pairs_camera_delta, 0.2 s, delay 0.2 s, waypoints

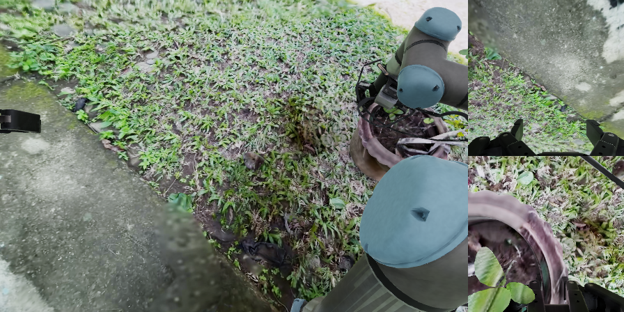R 367 -112 897, -8 45 89, -83 -53 19, 28. L -372 -50 548, -3 1 100, -100 -2 -3, 87. Camera 884, 2 -48 -88

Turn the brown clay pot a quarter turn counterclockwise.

R: position x=-20 y=+29 z=-21 rotation rx=+0.9 ry=-7.3 rz=-13.4 grip=-28
